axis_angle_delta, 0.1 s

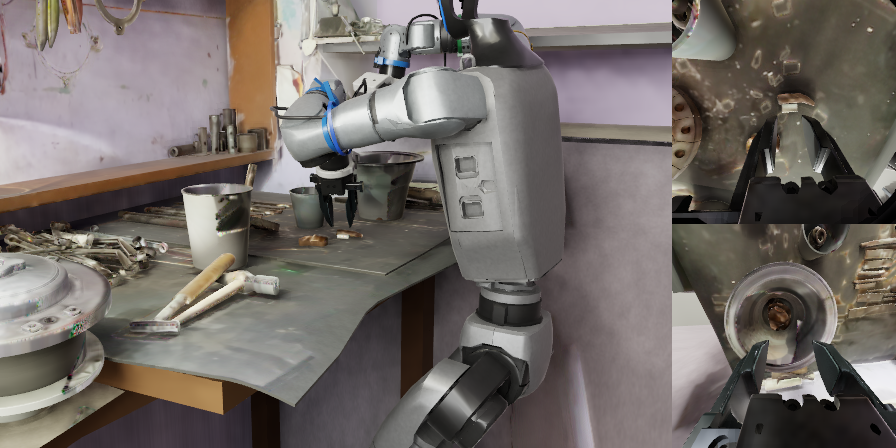R 293 -229 164, 13 9 -99, 99 -3 13, 50. L 258 -27 33, 8 -30 -95, -95 -31 2, 27. Camera -367 951 272, 53 -82 -21, -84 -54 -1

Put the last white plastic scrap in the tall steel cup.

right position: 0.0 0.0 0.0; gripper: 5.0
left position: 0.0 -0.5 -0.3; rotation: -0.75 -0.45 0.48 2.1; gripper: 2.7
